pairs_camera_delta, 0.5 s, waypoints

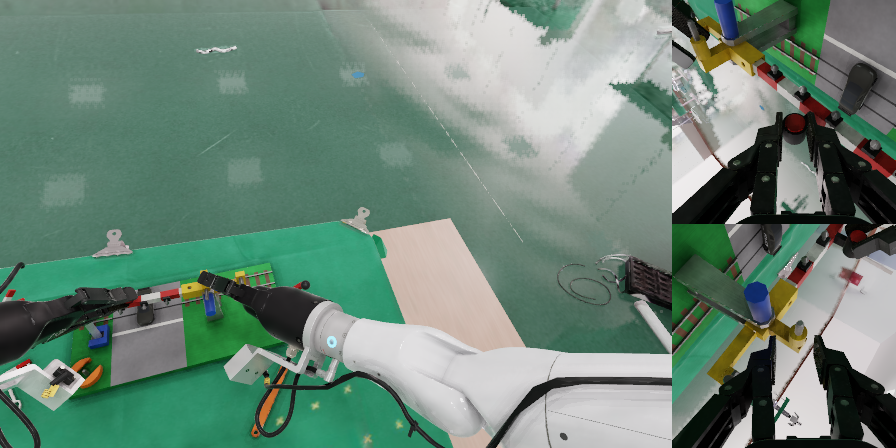R -204 97 666, -79 -17 58, -46 -45 -77, 31. L -339 120 643, 37 -7 93, -74 59 34, 20. Camera 742, 9 -63 -77

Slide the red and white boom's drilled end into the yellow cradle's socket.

R: position x=+10 y=+2 z=-7 rotation rx=+0.0 ry=+0.1 rz=+0.0 grip=+1 | L: position x=+1 y=+1 z=-1 rotation rx=-0.4 ry=+0.3 rz=-0.4 grip=+11
